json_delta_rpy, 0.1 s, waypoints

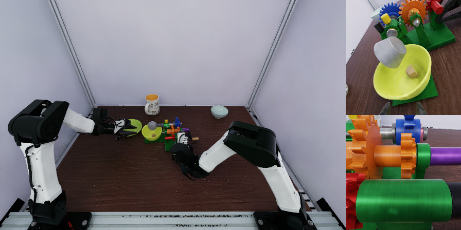R 348 -35 40, 93 13 -34, 14 -99 0, 37. L 405 205 87, 25 -91 -33, -89 -9 -44, 26. Camera -171 6 665, 77 -1 -63, 0 -100 1

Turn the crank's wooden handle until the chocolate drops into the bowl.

{"right": {"position": {"x": -22.6, "y": -2.4, "z": -6.5}, "rotation": {"roll": -1.5, "pitch": 1.6, "yaw": -1.3}, "grip": 0.32}, "left": {"position": {"x": -0.2, "y": -0.4, "z": -0.2}, "rotation": {"roll": 0.3, "pitch": -0.2, "yaw": -0.4}}}
